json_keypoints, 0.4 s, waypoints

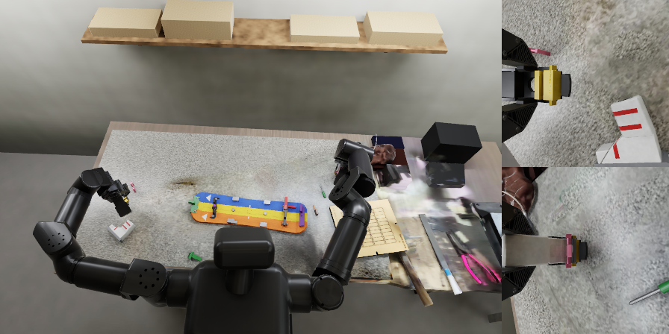R 670 -451 100, 46 -17 -87, 35 94 0, 33. L 444 585 100, 27 21 -94, -61 79 0, 44. Camera -151 -37 1344, 53 2 -85, 5 -100 0
{"right": {"points": [614.7, -430.5, 204.6, 660.9, -476.1, 100.3, 679.2, -426.5, 100.1]}, "left": {"points": [410.7, 559.8, 213.2, 423.9, 609.9, 100.3, 463.1, 559.7, 100.6]}}

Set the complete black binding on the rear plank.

{"right": {"points": [614.5, -430.6, 204.5, 666.6, -460.8, 100.3, 673.5, -442.1, 100.2]}, "left": {"points": [483.8, 459.3, 212.3, 520.7, 496.1, 103.8, 532.8, 480.2, 104.3]}}
